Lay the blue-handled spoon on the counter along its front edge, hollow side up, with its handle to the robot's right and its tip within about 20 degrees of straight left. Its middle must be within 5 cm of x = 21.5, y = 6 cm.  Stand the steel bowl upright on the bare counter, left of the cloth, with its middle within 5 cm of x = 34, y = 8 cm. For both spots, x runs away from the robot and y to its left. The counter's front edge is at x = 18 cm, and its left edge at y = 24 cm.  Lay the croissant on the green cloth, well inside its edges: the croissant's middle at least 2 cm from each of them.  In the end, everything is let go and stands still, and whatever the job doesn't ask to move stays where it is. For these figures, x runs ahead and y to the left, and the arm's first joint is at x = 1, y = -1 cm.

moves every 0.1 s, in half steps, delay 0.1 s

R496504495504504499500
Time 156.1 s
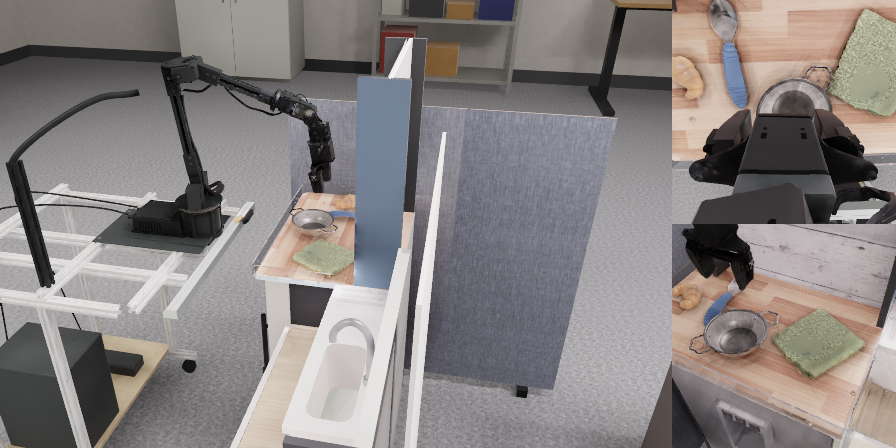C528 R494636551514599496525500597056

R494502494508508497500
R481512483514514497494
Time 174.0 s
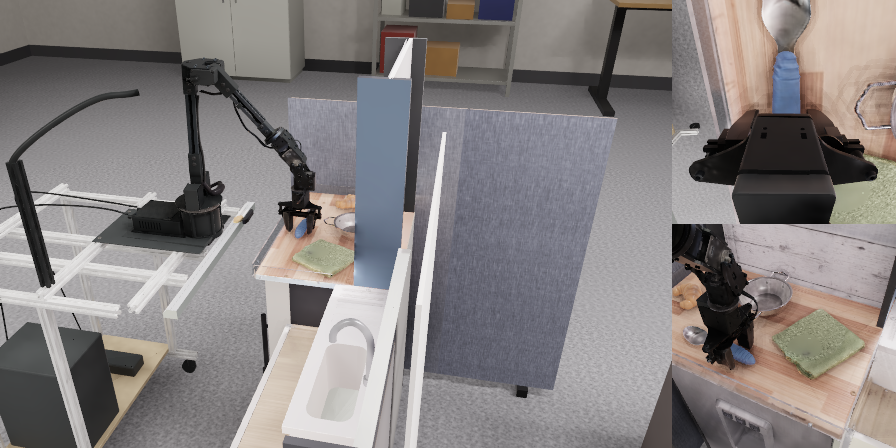C528 R482661546500600499403500526042

R496502501
hold
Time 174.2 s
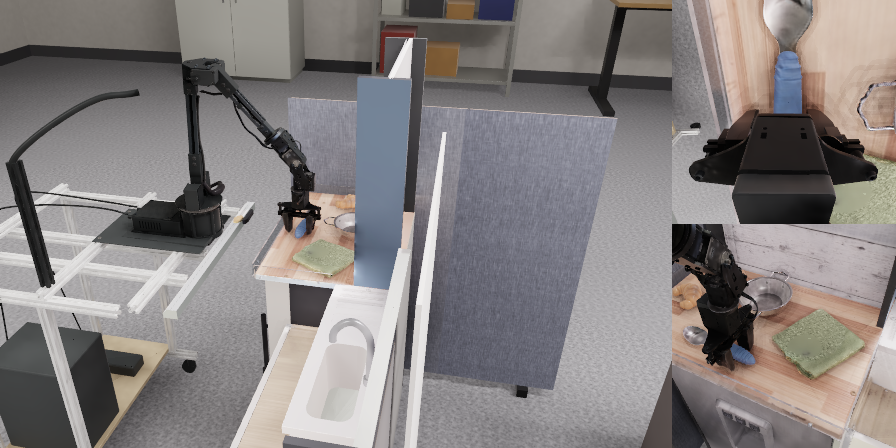C528 R481661546500600499403500526042

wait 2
R500486500
R500472500
R510442509500504500500
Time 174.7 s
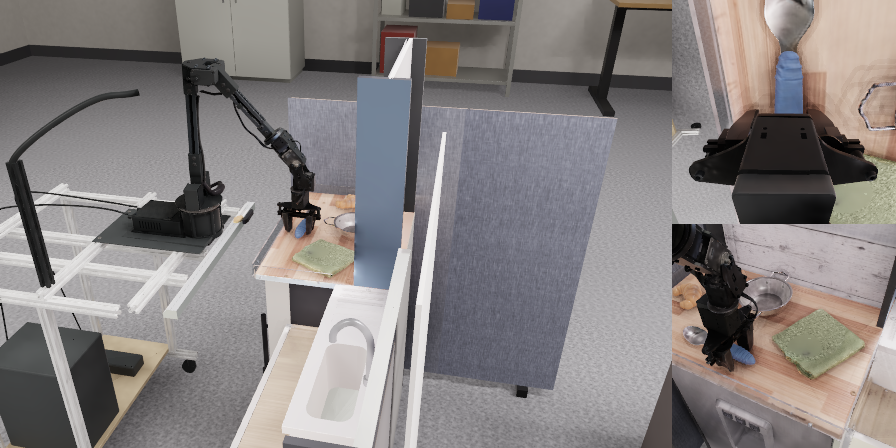C528 R481661546499600499403499526042

R522416520499510498500
R543434536498516494505
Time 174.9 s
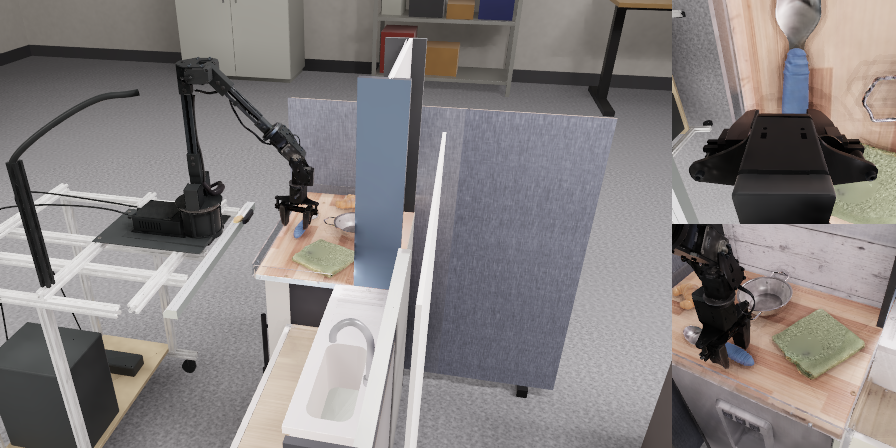C528 R480656547496600500405496529042

R553464551498520494505
R548480557499518498500
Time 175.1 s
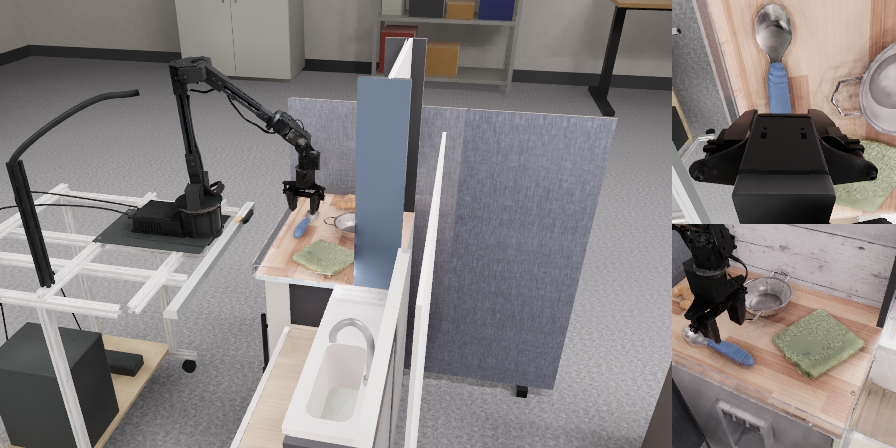C528 R485650550499600500407499538045

R546492558500518500500
R548496557498522501500
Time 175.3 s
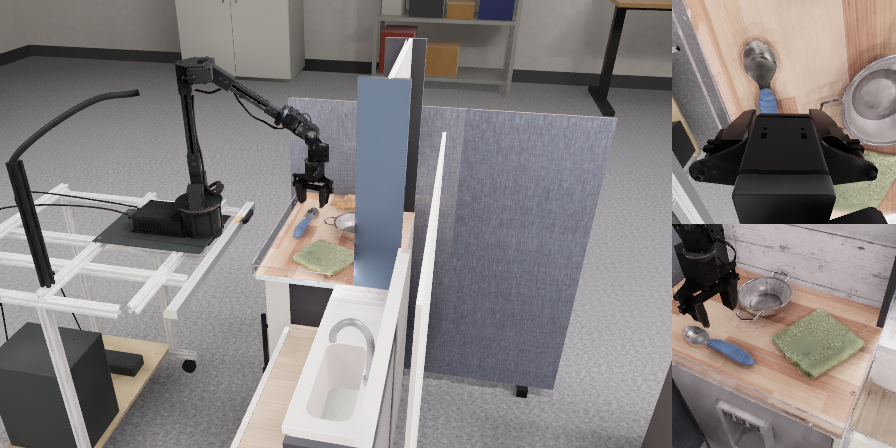C528 R490648556500600500411500545047

R548498557498520501500
R546500558499520503507
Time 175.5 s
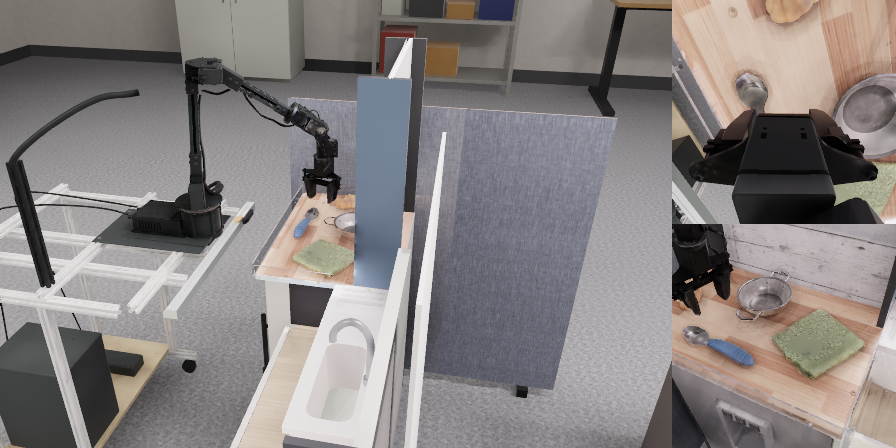C528 R496648562500600500417500555047

R547500560499522503507
R546500556498520501500
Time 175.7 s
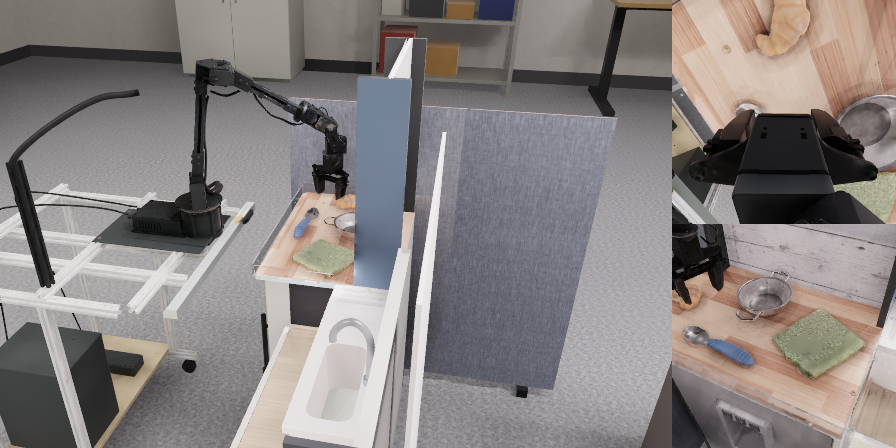C528 R500648566500600500421500561051

R526500535498510501500
R521504529498508501500
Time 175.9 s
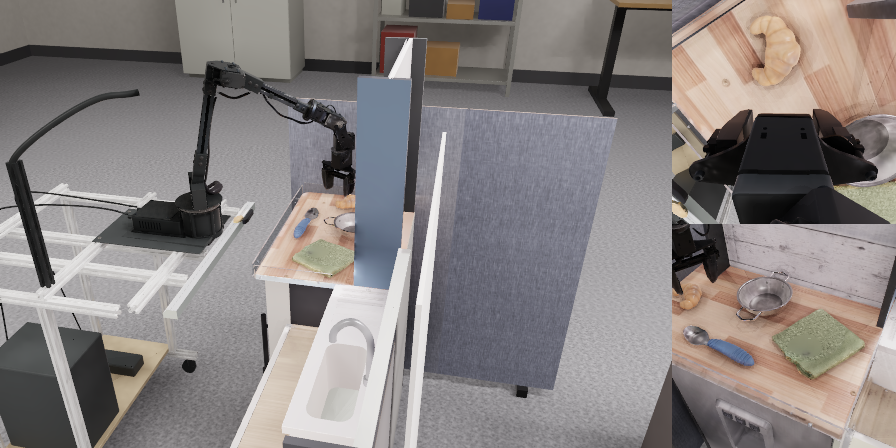C528 R504648572500600500425500566053

R525504529498514501500
R526504531498512501500
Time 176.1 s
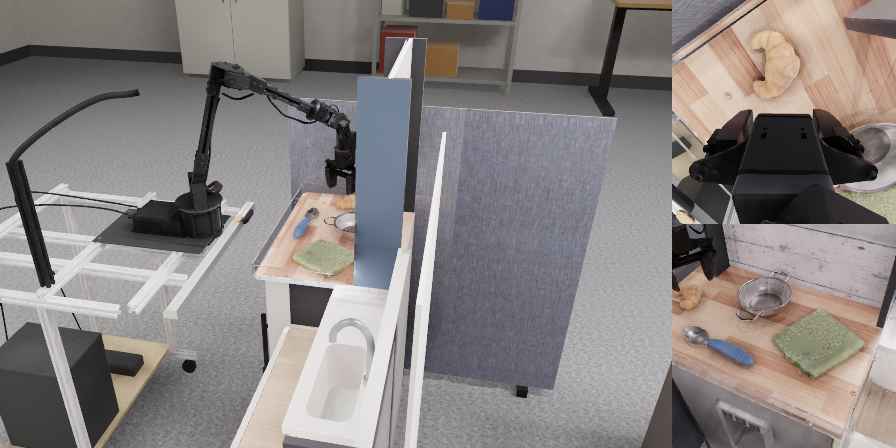C528 R506649574500600500428500570053

R518504527498508501500
R516502520498506501500
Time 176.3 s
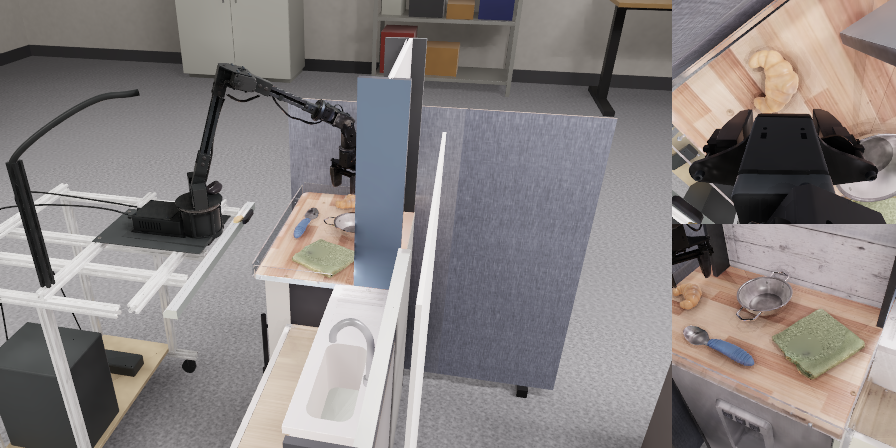C528 R508649577500600500431500573053

R514500514498504501500
R508504510
